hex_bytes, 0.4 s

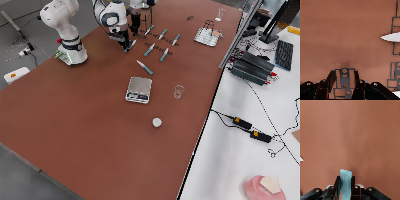R -123 803 1071, 12 99 2, -89 10 44, 22. L -66 808 1305, -3 100 -2, 44 3 90, 41. Camera 848, 6 81 59, 100 -8 0

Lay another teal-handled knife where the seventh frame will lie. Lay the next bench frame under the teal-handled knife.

8068037FF7FD7F9808FFE83D79185C800800800FC9
